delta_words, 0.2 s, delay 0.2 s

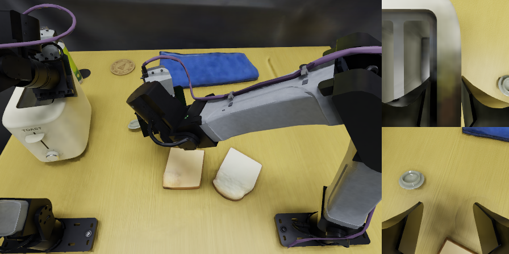R -83 459 364, -30 50 81, 93 -2 36, 72. L -339 410 406, -16 71 68, 98 3 21, 36. Camera 557, 0 82 58, 100 0 0

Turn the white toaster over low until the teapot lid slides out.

R left 56 down 17 away 10 tipaway 8 tipleft 3 close 1 L left 2 up 9 away 5 tipaway 6 ccw 1 close 36
